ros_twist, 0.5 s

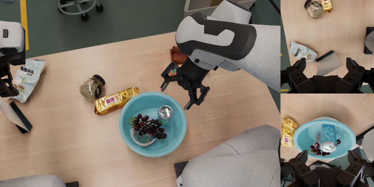R 242 -187 167, -36 46 -81, -78 -62 -1, 85. L 321 247 313, -3 0 -100, -100 1 3, 85. Camera -38 -29 992, 36 -6 -93, -17 -99 0

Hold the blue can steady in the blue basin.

right_twist: {linear: {x: -0.038, y: 0.041, z: -0.094}, angular: {x: 0.00, y: 0.00, z: 0.00}}
right_gripper: {position: 0.072}
left_twist: {linear: {x: 0.000, y: 0.000, z: 0.000}, angular: {x: 0.00, y: 0.00, z: 0.00}}
left_gripper: {position: 0.085}
